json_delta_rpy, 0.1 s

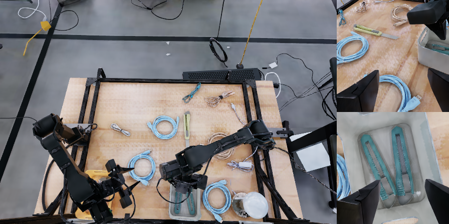R -221 -56 116, -38 6 -92, 22 97 -3, 47. L -195 139 185, 44 -73 -51, -87 -49 -5, 49. Camera -295 4 1033, 41 1 -91, 2 -100 0

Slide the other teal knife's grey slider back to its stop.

{"right": {"position": {"x": -0.1, "y": 0.4, "z": 5.5}, "grip": 0.61}}
